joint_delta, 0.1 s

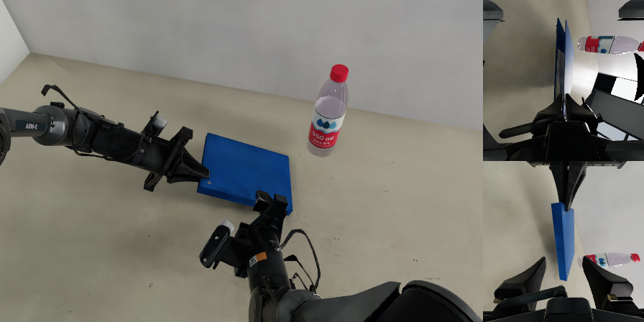R joints 54 118 -47 43 -48 -80, 352 13 80, 85 33 -42, 51 -28 81, 67. L joints 0 122 -66 -76 59 35, 399 128 94, 19 -82 -54, 27 -49 83, 5. Camera 18 -54 691, 58 16 -80, 26 -97 0

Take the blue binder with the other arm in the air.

R520529472535482457498 L503491511458508490495
